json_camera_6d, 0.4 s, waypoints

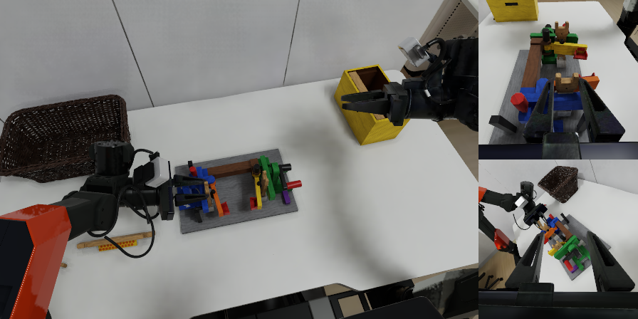R 198 -104 527, -95 -6 30, 29 -43 85, 49. L -77 62 610, 95 -1 33, 18 85 -50, 28. Camera 671, 0 -51 -86
{"right": {"position": [0.198, -0.104, 0.527], "rotation": [-0.078, -0.899, -0.430, 0.291, -0.433, 0.853], "gripper": 0.049}, "left": {"position": [-0.077, 0.062, 0.610], "rotation": [0.270, -0.529, -0.804, 0.183, 0.848, -0.497], "gripper": 0.028}}

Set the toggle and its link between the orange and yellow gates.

{"right": {"position": [0.198, -0.104, 0.527], "rotation": [-0.078, -0.898, -0.432, 0.291, -0.435, 0.852], "gripper": 0.050}, "left": {"position": [-0.082, 0.063, 0.608], "rotation": [0.271, -0.529, -0.805, 0.182, 0.849, -0.496], "gripper": 0.040}}
